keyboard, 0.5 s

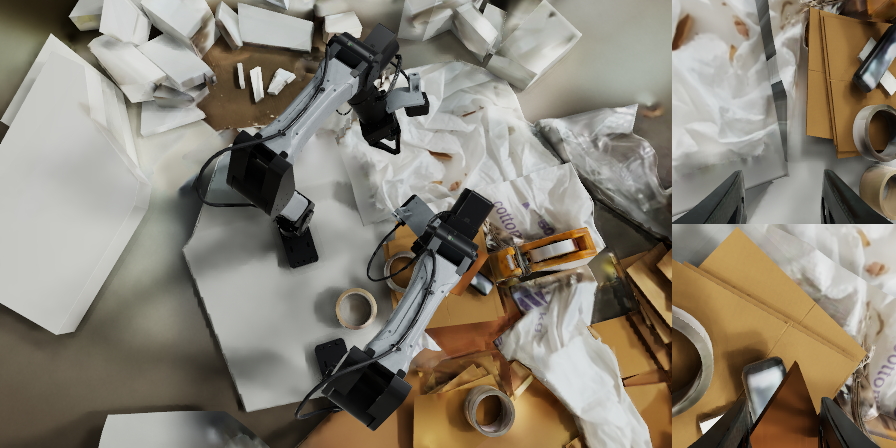R 207 934 195, 12 95 28, 69 -28 67, 35. L 115 875 381, 50 81 -32, 11 -42 -90, 39. Camera 1113, 0 97 23, 100 0 0

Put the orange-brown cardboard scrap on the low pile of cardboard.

R> d62 f2 s110 k3 e38 j3 x5 L> d40 f24 s80 i4 e18 j3
